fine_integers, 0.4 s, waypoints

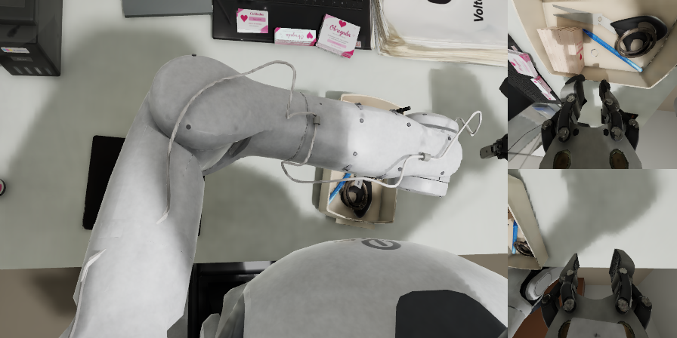R 291 -434 131, 1 0 -100, 1 -100 0, 59. L 296 -141 109, 21 -4 -98, -96 16 -22, 25. Camera 143 189 861, 15 -18 -97, -2 -98 18
29067,-43405,13139,-31379,-149,-112,5936,29592,-14149,10904,-19332,22827,-2519,2483

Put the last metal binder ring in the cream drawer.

29093,-43422,13150,-31395,-151,-125,5873,26366,670,10733,-20315,22673,-1580,2384
